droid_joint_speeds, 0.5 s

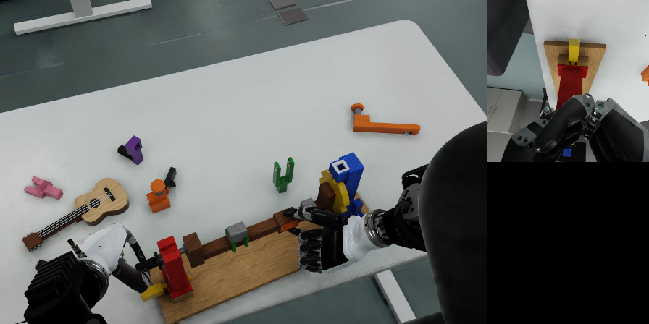R joints 79 -29 -19 103 87 -23 15, 377 -5 95, 82 57 -7, -9 0 -100, 27, tips -46 122 179, -52 173 196, -52 124 145, -72 130 134, -91 136 124. L joints -72 67 9 -125 57 15 38, 340 229 128, 3 -69 -72, 98 15 -10, 11, tips 52 118 185, 55 166 195, 55 125 144, 76 130 135, 96 133 126. Camera -14 172 858, 56 -15 -82, -26 -97 0

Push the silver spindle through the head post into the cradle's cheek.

[0.00, -0.01, 0.00, 0.00, -0.01, 0.00, -0.01, 1.00, 0.000, 0.000, 0.000, 0.000, 0.000, 0.000, 0.000, 0.000, 0.000, 0.000, 0.000, 0.000, 0.000, 0.000, 0.000, 0.00, -0.03, -0.01, 0.00, 0.00, 0.02, 0.03, 1.00, 0.000, 0.000, 0.000, 0.000, 0.000, 0.000, 0.000, 0.000, 0.000, 0.000, 0.000, 0.000, 0.000, 0.000, 0.000]
